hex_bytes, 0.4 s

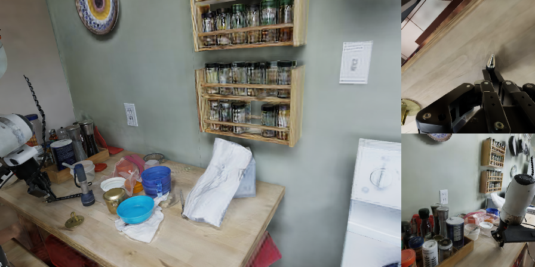R -579 493 793, 31 94 9, -27 -1 96, 10. Camera 517, -3 34 94, 100 8 0

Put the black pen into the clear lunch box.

6FA8435A28249F676EFFF
